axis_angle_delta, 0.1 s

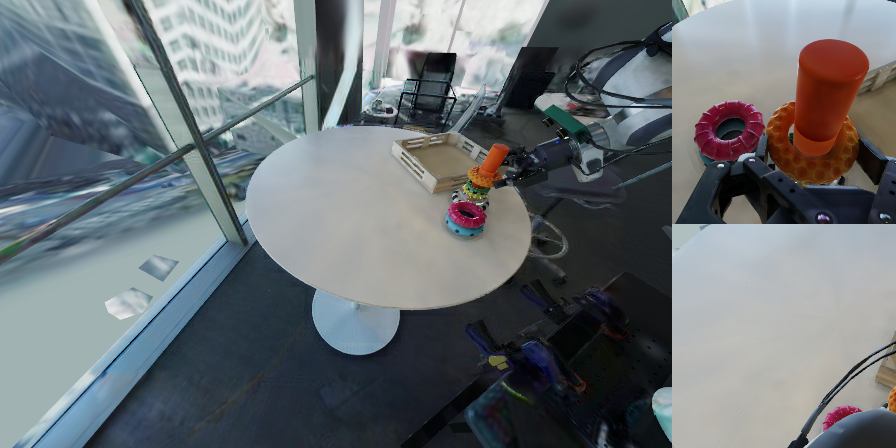R 546 -131 105, 50 66 -57, 78 -62 -3, 84. Camera 279 510 466, 60 -34 -72, -47 -88 2

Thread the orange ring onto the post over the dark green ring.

position: 0.3 -0.3 -1.5; rotation: -0.68 -0.25 -0.69 2.0; gripper: 5.3
